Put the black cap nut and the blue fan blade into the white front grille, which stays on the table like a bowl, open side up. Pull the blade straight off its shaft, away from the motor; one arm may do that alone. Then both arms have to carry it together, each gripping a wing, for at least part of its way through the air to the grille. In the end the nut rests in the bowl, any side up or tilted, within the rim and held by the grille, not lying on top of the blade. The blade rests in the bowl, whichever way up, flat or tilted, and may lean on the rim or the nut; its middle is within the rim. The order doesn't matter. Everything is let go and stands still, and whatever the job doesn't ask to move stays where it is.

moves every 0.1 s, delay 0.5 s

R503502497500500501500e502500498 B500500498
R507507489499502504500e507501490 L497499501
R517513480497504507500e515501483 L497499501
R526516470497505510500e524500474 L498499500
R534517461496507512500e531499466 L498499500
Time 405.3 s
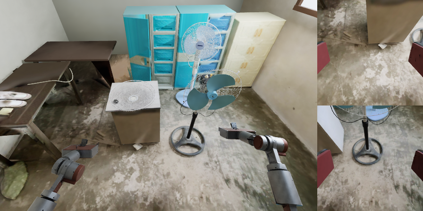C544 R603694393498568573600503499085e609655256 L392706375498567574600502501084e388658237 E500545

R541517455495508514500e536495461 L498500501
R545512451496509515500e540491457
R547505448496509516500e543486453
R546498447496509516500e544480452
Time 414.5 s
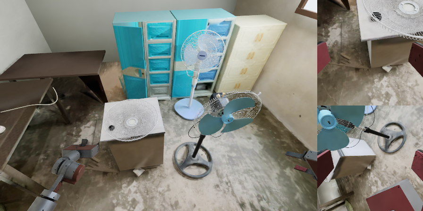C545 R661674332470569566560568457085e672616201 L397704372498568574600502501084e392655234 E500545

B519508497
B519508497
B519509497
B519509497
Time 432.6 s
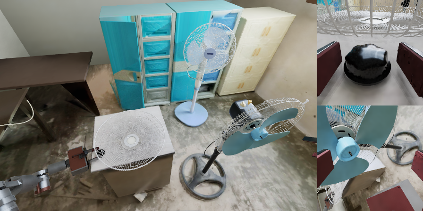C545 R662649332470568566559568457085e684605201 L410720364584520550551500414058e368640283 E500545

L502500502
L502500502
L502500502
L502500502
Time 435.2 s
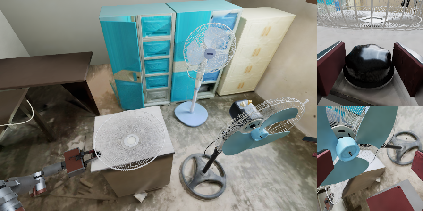C545 R662649332470568566559568457085e684605201 L405720361584519551552500414048e367639282 E500545

L489498493499500501490e488501485
L494493496498500502490e476499470
L497490498498500503490
L498488498498500504490
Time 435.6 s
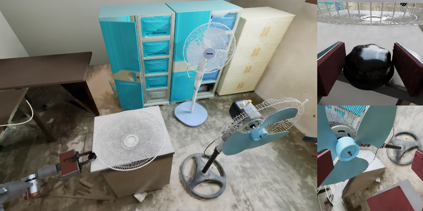C545 R662649332470568566559568457085e684605201 L400719358584520551552500414048e360640274 E500545

L499488498498500504490
L499488498498500504490
L499488498498500504490
L499487498498500503490
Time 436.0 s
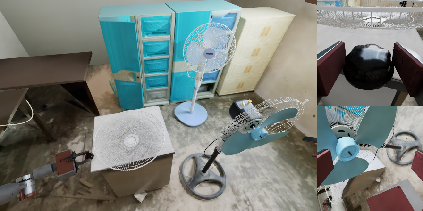C545 R662649332470568566559568457085e684605201 L397716357584522550551500414048e353639267 E500545

L499493499
L500493499498500502490
L501490500497500504490
L500488500498500504490
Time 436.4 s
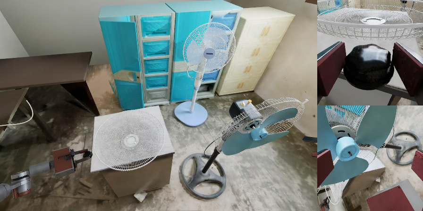C545 R662649332470568566559568457085e684605201 L397711356582528550552500414048e343635258 E500545

L501487500498500504490
L501487499498500504490
L501487499498501504490
L501488500498501504490
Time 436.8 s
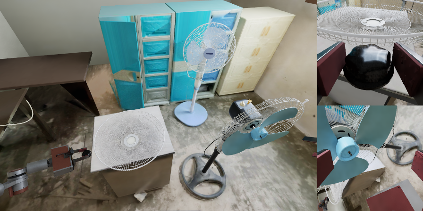C545 R662649332470568566559568457085e684605201 L397706357581532549552500415048e337631254 E500545

L505492503498500504490
L510496505497500504490
L512497506497500504490
L511497507498500504490
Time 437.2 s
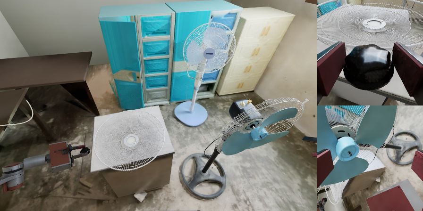C545 R662649332470568566559568457085e684605201 L397700357579538548552500415048e331625253 E500545

L512497507498500504490
L512497507497500505490
L507498504498501503490
L507499505499501503490
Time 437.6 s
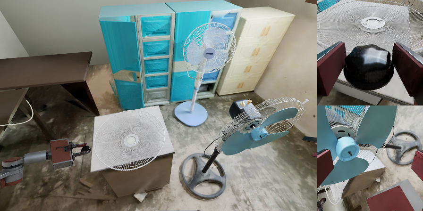C545 R662649332470568566559568457085e684605201 L400697358577545546552500414048e327620255 E500545

L511501506498500503490
L513501507499500503490
L512501507499500503490
L513501507498500503490
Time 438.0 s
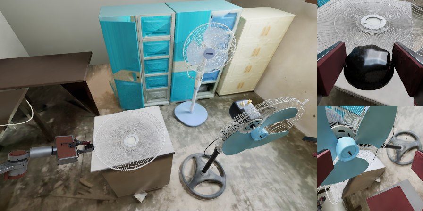C545 R662649332470568566559568457085e684605201 L405696361574551544552499415047e326616260 E500545

L513501507498500503490
L512501507498500504490
L507501505
L507502505e506506504
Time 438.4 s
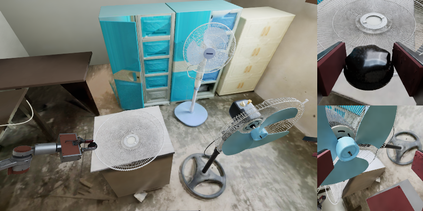C545 R662649332470568566559568457085e684605201 L408697363571556543552500414047e326614265 E500545

L511505504499500501490e509510504
L512507505
L512507506499501502490
L512507506
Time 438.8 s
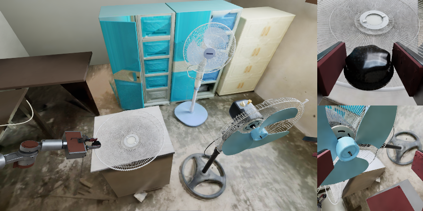C545 R662649332470568566559568457085e684605201 L413697366568560541552500414047e328611271 E500545

L511506506499500502490e510508507
L512506505
L511508505
L511510505
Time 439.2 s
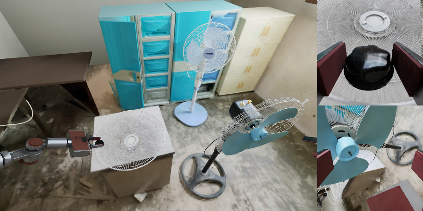C545 R662649332470568566560568457085e684605201 L417699368567562541552500414047e330613274 E500545

L511510504
L510510504
L510510504e514517499
L510511504e515518498
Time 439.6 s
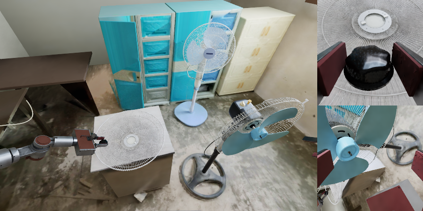C545 R662649332470568566560568457085e684605201 L421702371566564540552500415047e334616278 E500545

L511512503
L507506501
L507506502
L508509503
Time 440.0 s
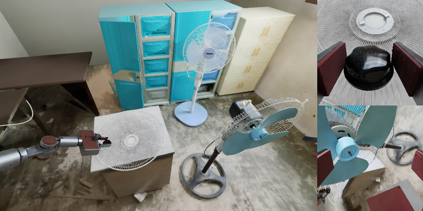C545 R662649332470568566560568457085e684605201 L425705373566564540552500414047e339619280 E500545

L510510504
L510510504e515513501
L508509502e513512499
L506508500
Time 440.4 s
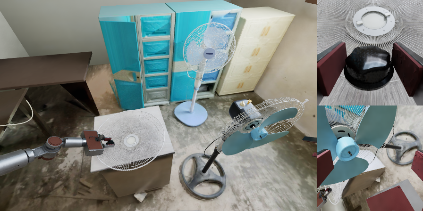C545 R662649332470568566560568457085e684605201 L429709374566564540552500414047e344624280 E500545

L504506500
L503505500
L502503500499500501517
L501502500499500501517
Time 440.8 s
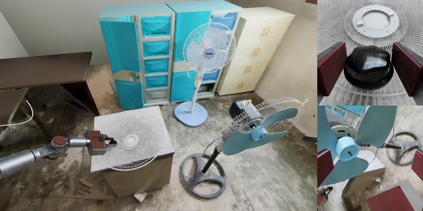C545 R662649332470568566560568457085e684605201 L432712377566564540552500414047e348628281 E500545

L500500500500500500512e502504497
Le502505496
L501502498
L501501499
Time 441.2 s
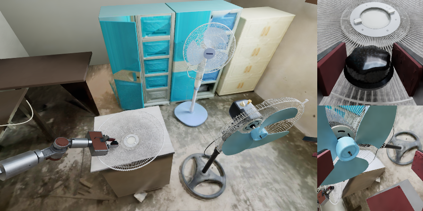C545 R662649332470568566560568457085e684605201 L433715377566564539552500414049e350630281 E500545

R493494501497502499491 L498495498
R486488503494504498491 L496490497
R480482506490505495480 L493484496
R475477508488506495483 L491480496
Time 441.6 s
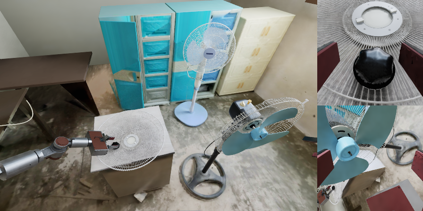C545 R662649332470568566560568457085e684604201 L433715377565565540552500415063e351630281 E500545

R473473509488506494477 L489478495
R473473509487506494482 L489478495
R473475507485505493477 L490478495e479491495
R471477507486505493482e477424569 L490478495e481492495
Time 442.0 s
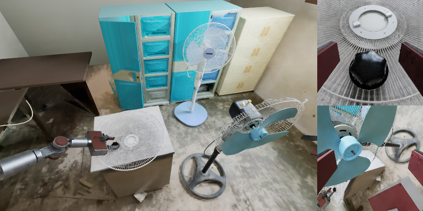C545 R658645333474573563557564449073e688594206 L433712376566564539552499414063e348628280 E500545

R471477507486506494490e472448559 L490479495e481490495
R470476507486507495495 L490478495e481489496
R470475507487507495495e459455551 L490478495e482489496
R471475508487507495500e457462546 L490478495e482489496
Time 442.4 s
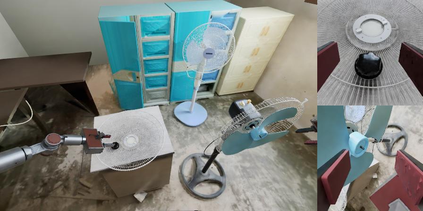C545 R647634337485585550554550432042e697547231 L429702374566564539552499415063e341622279 E500545

R471475508486507496500e455469542 L490478496e483488496
R470475507486507496500e454475539 L490478496e483488496
R476480505489506496500e461484530 L492482496
R481485504492504497500e469491521 L493486497
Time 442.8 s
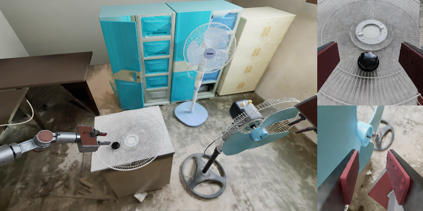C545 R634624340496594533548531418028e686520257 L426693371566564539552499414063e335616277 E500545

R491493503496502499500e482497508 L496493499
R497498501e492502500 L499498500e496503500
Re496503496 Le497505501
Re496503496
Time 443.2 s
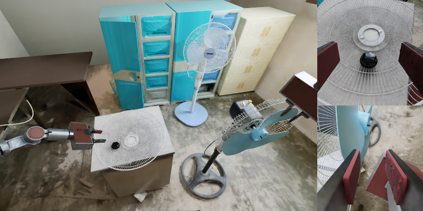C545 R622613343505599515540512409026e670507275 L422684369566564539552499414063e329611275 E500545

Re496504497
Re497504497
R499504504500501500495
R499509508500501500495
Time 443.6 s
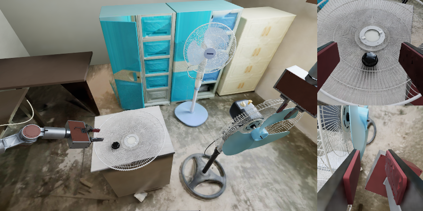C545 R619610344507599509537506407026e664504280 L421681369565565539552500414063e328608274 E500545

R499511509
R499511510
R499510510
R498510509
R499508507
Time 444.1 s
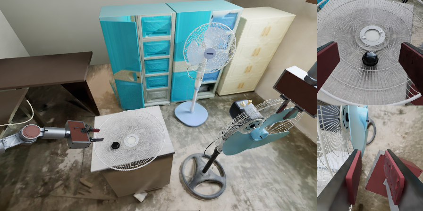C545 R619611344507599509536505407023e663505281 L420681369565565539552500415063e327609274 E500545

R500508504
R500510501
R500510501
R501509501
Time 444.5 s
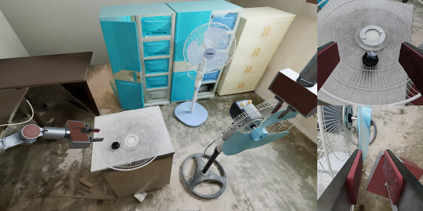C545 R618616348507599508536505407022e662507285 L420681369565565539552500415063e327609274 E500545

R501508500
R501508500
R500507501
R500506501
